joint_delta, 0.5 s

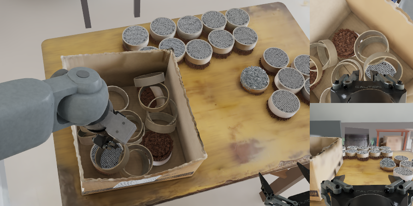R joints -98 58 72 133 43 -31 -22, 420 -334 163, 93 25 -28, 26 -97 1, 101. L joints 116 63 -82 -95 -39 14 52, 508 47 104, 14 -19 -97, -80 55 -22, 27. Camera 169 3 870, 51 -5 -86, -1 -100 6

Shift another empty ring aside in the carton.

L497500504499495496495473
